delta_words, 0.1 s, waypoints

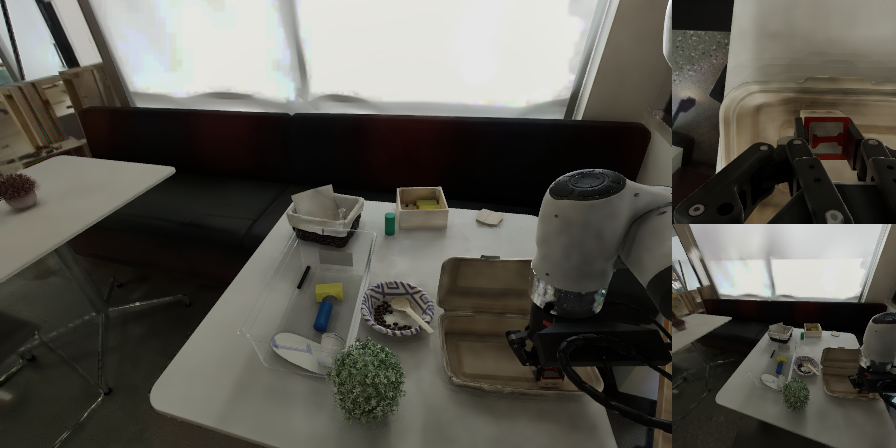R 306 548 339, 11 99 -5, -99 12 12, 30. Camera 589, -4 56 83, 100 8 0

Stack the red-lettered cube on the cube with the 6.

R left 2 up 79 away 19 tipnear 6 ccw 9 tipright 9 close 30
